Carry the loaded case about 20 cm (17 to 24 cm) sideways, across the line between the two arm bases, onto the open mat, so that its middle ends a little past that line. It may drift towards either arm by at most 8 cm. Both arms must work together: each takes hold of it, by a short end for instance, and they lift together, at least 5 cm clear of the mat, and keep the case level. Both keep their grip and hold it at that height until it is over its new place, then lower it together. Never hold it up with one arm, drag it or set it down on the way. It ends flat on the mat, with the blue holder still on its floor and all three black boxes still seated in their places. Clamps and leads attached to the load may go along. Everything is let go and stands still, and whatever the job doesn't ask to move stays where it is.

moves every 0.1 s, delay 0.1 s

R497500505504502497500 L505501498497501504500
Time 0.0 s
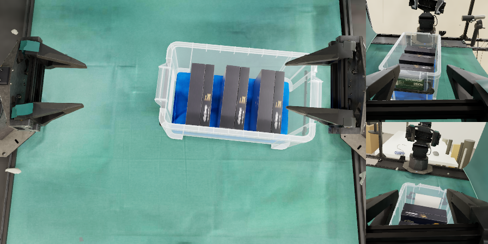C579 R540624292400503502501483599065 L457627295600505500500495400064

R494500510507504493500 L511502496494501508500
R491499516510505489500 L518500495492501512500
R489496519512506488500 L522498494490501514500
R490498520513506486500 L523497493488500514500
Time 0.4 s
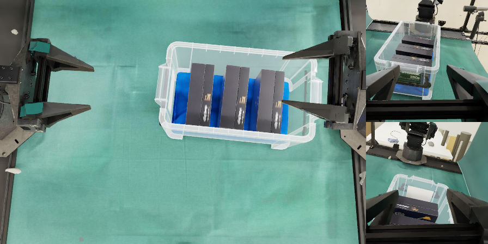C579 R539626295401511506503475597065 L460630294599515500501489401064

R491498519514505485500 L522498493488500515500
R493500517513503483500 L521498494489498515500
R495500516513502483500 L521498495489497515500
R497502514512500483500 L520499497491496515500
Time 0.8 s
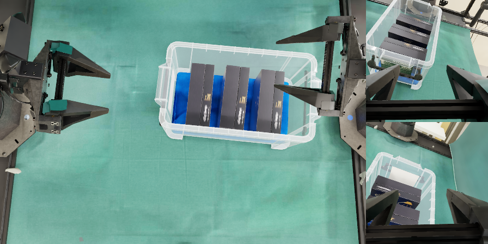C579 R537628303406531515500457590065 L468632293593537498509472404064

R499503513512498482500 L519499497492495515500
R501504512509497482500 L518499499493494515500
R503505509508496482500 L517499499494493514500
R505505507506494482500 L516498501494492514500
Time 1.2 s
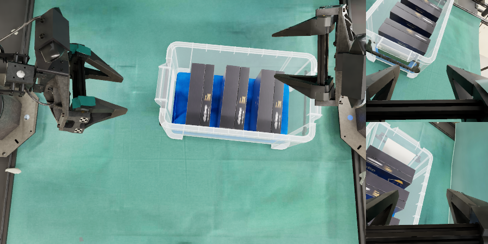C579 R537631308416551518485445582065 L474635293583556500524465409064

R506505505506493482500 L515498501494491514500
R507505503504492483500 L515498502495490513500
R508505500503490483500 L514497503495489512500
R510505499502489484500 L513496504496488512500
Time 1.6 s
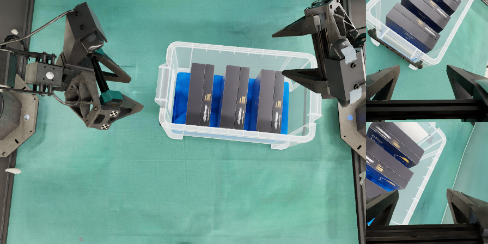C579 R540635310429568515464445575065 L478638295570571506543464417064

R511505498501488484500 L512497505497488512500
R512505496500487484500 L511497505498487511500
R513505494499486484500 L510497505498486510500
R514504493498485486500 L510496505499485509500
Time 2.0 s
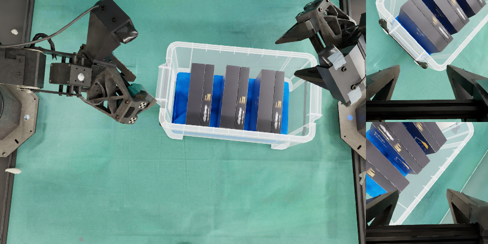C579 R545639309444583507441454566065 L481641297554583513563470429064

R514503492497485487500 L509495506500485509500
R515502491496485487500 L508495506500485509500
R515501490495484488500 L507495506501485508500
R516501488493483488500 L506495506502484508500
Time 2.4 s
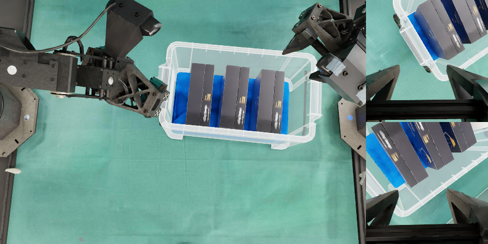C579 R551643307460592495422469554065 L484643300538590522580479444064

R516499488492483490500 L506495506502484507500
R517499488492482490500 L505495506503483507500
R517499487491482491500 L505495506504483506500
R516499487490483492500 L504496505505484505500
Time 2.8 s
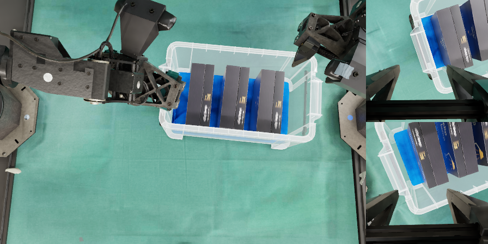C579 R558644303477595480408486537065 L485645303521593531593491464064

R514498488490485494500 L503496505504486504500
R511497490492489496500 L502494503504489502500
R508498492493491498500 L502495502503491501500
R506500493494492499500 L502495501503494500500
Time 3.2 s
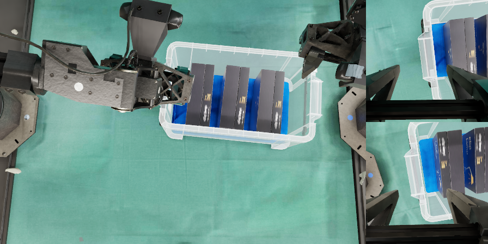C579 R563645300489594468403497522065 L486647305509592538598499480064

R505501494495494499500 L502495500503495500500
R506502493495494498500 L502496500503495499500
R507504492494494498500 L502496500502495499500
R507504492494494498500 L502495501502495499500
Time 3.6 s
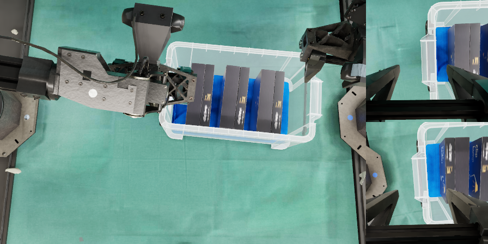C579 R565646299493593463401499515065 L486649305503591541599502488064

R505502494496496499500 L501493500502497499500
R503500496497498499500 L502490499
R502499496 L502489499
R502499496 L501489498
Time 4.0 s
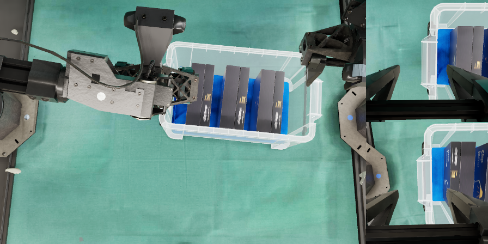C579 R566647298496592460401501511065 L486651305500591542600504492064

R502499496 L501489499
R501498496 L501489498500500497500
R501500497 L501490499
R501500498 L501491500
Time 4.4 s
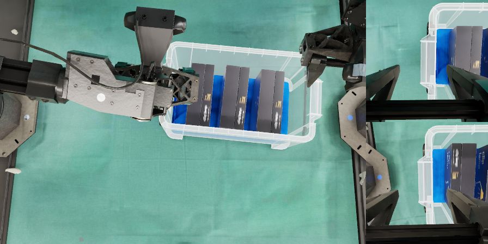C579 R566647298497591459401501511065 L486650305500590543600503492064

L500493500
L499497500
L500498500
hold
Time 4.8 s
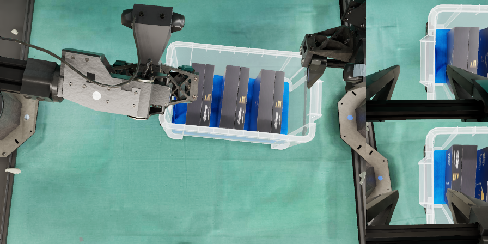C579 R566647297497591458401502511065 L486648305502591542600502492064

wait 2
R498506497 L502506501
R496512495 L504515503500501500500
R495519493500501500500 L504524504
R495524491500501500500 L502532506
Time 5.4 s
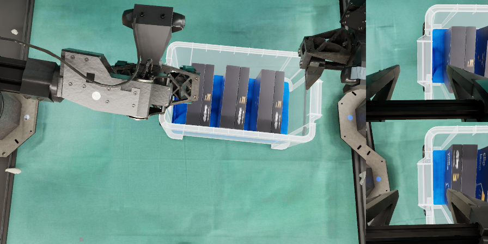C579 R566649297496591458401501511065 L487649305505591542600499491064

R497527493 L500537506501500503500
R498528496 L499539505501500503500
R498526498 L498537504500500503500
R499524498 L497534504
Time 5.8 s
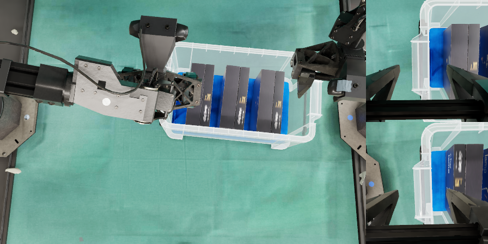C579 R565658295495591458401501513065 L489658305506590542599499490064

R500519498500500500485 L496530504500499503486
R500515498500500500485 L496526504501499503486
R500509498500499500460 L496519504501499503460
R500504499500499499460 L496514504500499503460
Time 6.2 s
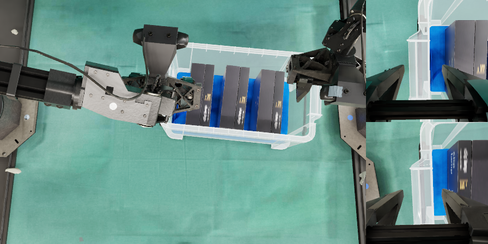C579 R565664295495591458401501513045 L489664305506590542599498490045

R500502499500499499463 L495511503500499503462
R499501498500499500477 L496510503500500503478
R499501498500499500477 L496510502500500503478
R499501499500499500477 L496510502500500503478
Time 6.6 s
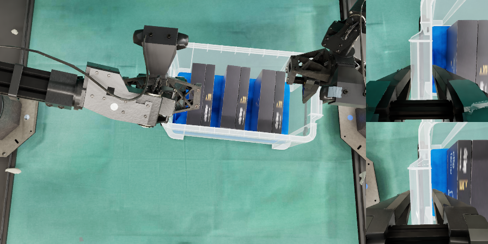C579 R565665295495591458401501513024 L489665306505590543600499490023

R500495499 L496500503
R499489498 L497490502
R499476499 L496477502
R500465500 L497466503
R500457500 L497458504
R500454500 L497455505
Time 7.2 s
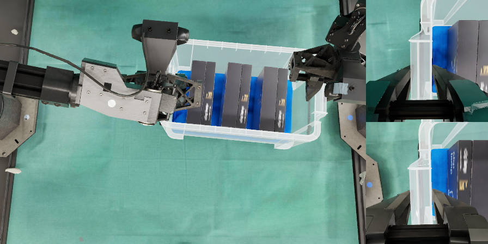C579 R565658295496591458401501512024 L489658305504591542600500491024

R499458499 L497459505
R499463499 L498464504
R499476499 L498477504
R499487500 L498488504
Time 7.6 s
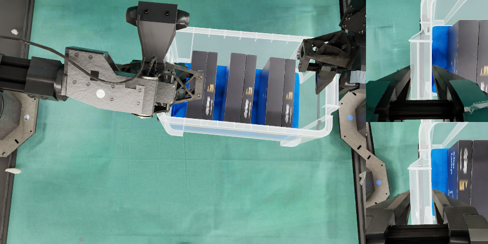C579 R565646295496591458401501512024 L488646305503591542600500491024

R500493500 L498493504
R500494500 L498494503
R499494500 L498495504
R499494499 L498495504
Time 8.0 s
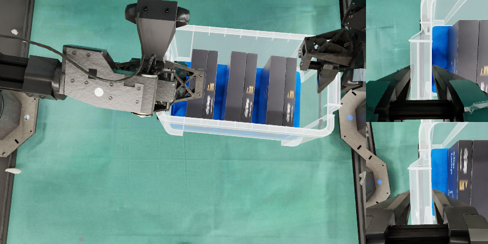C579 R565645295496591458401501512024 L488645305503591542600501492024

R500496500 L498496503
R500497499 L499498502
R500498499
hold
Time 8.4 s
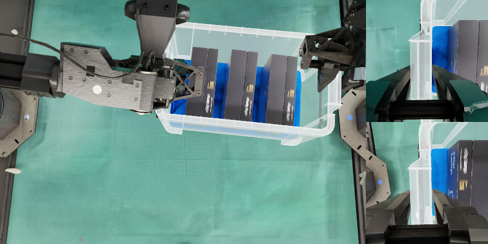C579 R565644295496591458401501512024 L488644306503591542600501491024

hold
hold
R500500493 L499500494
R500500486 L499499487
R500501475 L499500475
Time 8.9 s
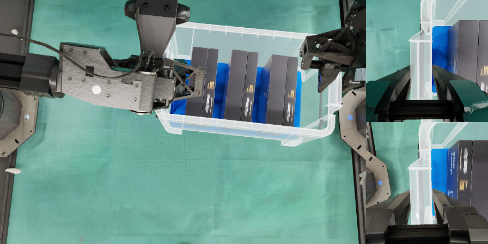C579 R565643294496591458401501513024 L488643305503591542599501490024

R500503466 L499501465
R501504459 L500502459
R502506457 L501503457
R502506465 L501503463
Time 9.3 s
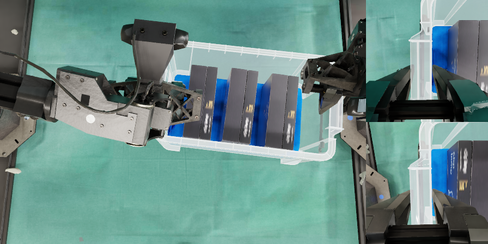C579 R564642282495591459401500514024 L488642294503590543599501489024

R502506465 L501504462
R502506463 L502504459
R502506464 L501504461
R501506463 L501505460
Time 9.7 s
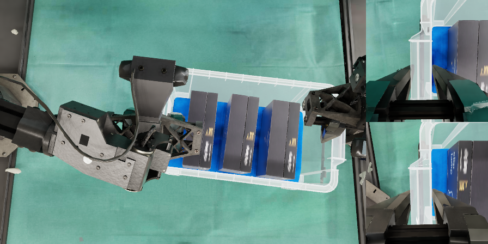C579 R564642270495591459401500513024 L487642281504590543599501489024

R500506461 L501504459
R500506466 L501505464
R499504467 L500504465
R499503467 L500503464
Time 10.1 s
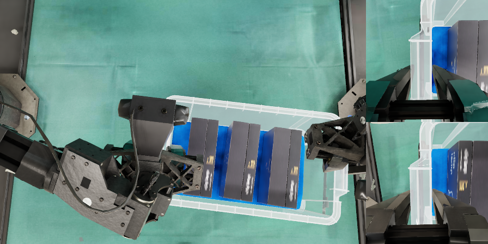C579 R564643257495591459401500513024 L488642269504590543599501489024

R499504470 L500505468
R498506477 L500507474
R498516486 L500517484
R498525492 L500527489
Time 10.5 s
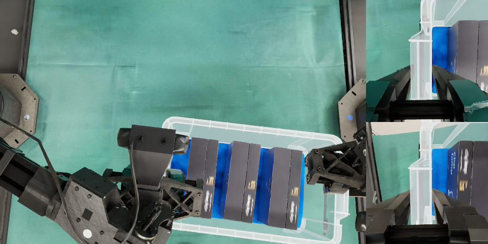C579 R564644249495591459401500512024 L488643261503590544599502489024

R499535496 L501539494
R500540499 L501544496
R499538499 L501542497
R499534499 L500538497
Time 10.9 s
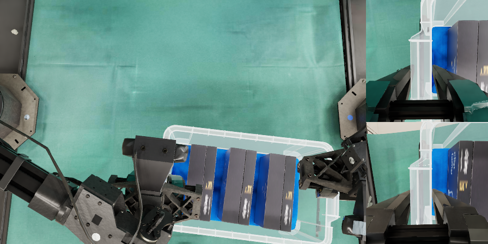C579 R564655247496591459401500511024 L488654259504590543599501489024

R499527499 L499533497
R499522500 L499528497
R499518500 L499523498
R499515500 L499520497
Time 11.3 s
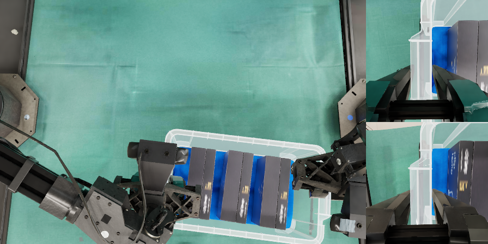C579 R564663247496591459401501511024 L488662259504590543599501489024

R499513500 L499518498
R499512500 L498517498
R499509501500501500516 L498514498500498500516
R499508502501501500516 L498513499500498501516
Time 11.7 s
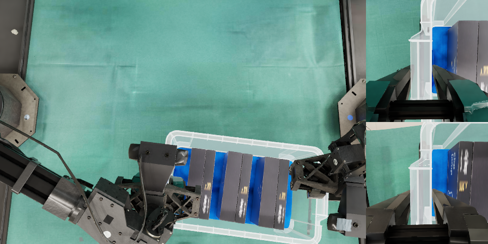C579 R564665246496591458401501512025 L488665259505590544599500489024

R499508502501501500513 L498514498499498501513
R499507503 L499511498
R499507503 L499510499
R499507504 L499510498
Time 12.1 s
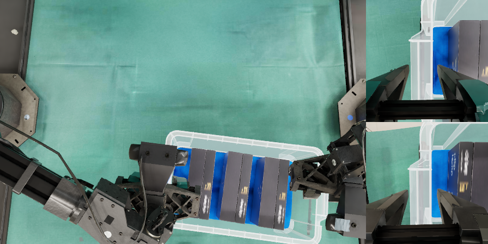C579 R564666246496591458401502512038 L488666259504590544599501489038

R499505503 L499508499
R499493502501500501526 L499491499500499500526
R499482502501500501526 L500474499500499500526
R499466501500500501514 L501459498499500500515
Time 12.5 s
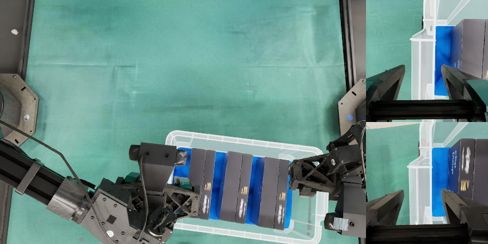C579 R564667247496591459401501512050 L487667259503590544600501490050

R497453499 L502448498
R496449499 L502443498498500497500
R497449500 L502442499498500497500
R497465500 L502459499498500497500
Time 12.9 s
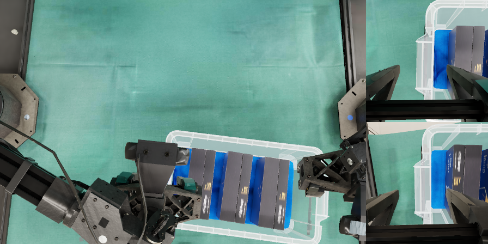C579 R564652247497591459401502512064 L487653258501590544600504491064

R497481500 L501475499499500497500
R497491500 L502485500
R497494500 L502488500499501497500
R497494499 L502489500499501497500
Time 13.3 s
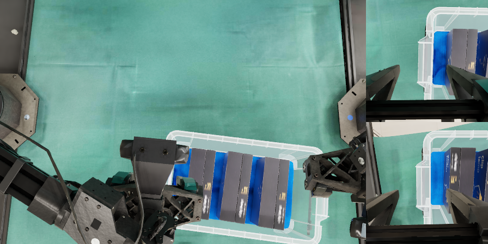C579 R564647247497591459401502512064 L487647258501590544600503492064

R497494499 L502490500499501497500
R497495500 L502492499
R498497500 L501495499
L500496499
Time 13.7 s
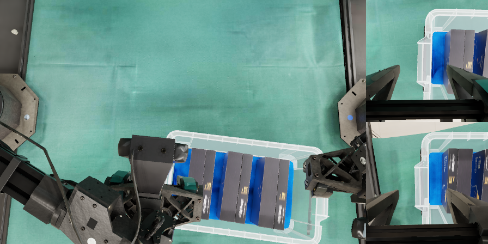C579 R564646247496591459401501512064 L487646258502590544600502491064

L500498499
hold
hold
hold
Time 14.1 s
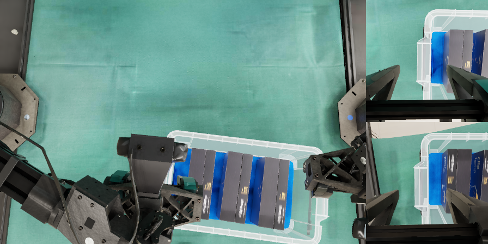C579 R563646247495591459401501512064 L488645258503590543600501491064

hold
hold
hold
hold
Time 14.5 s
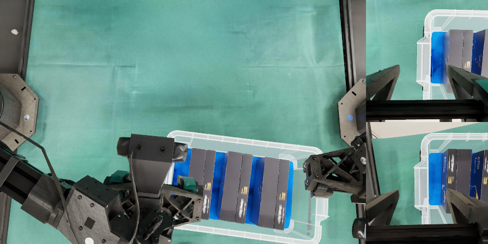C579 R563646247495591459401501512064 L488645258503590543600501491064

hold
hold
hold
hold
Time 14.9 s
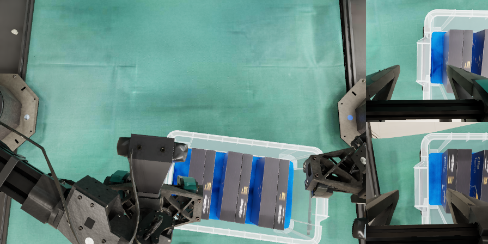C579 R563646247495591459401501512064 L488645258503590543600501491064

hold
hold
hold
hold
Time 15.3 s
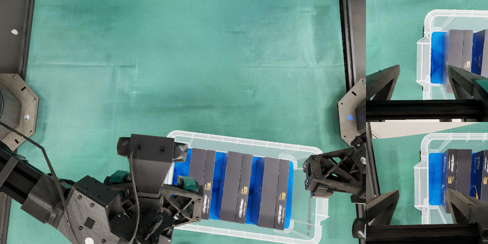C579 R563646247495591459401501512064 L488645258503590543600501491064

done
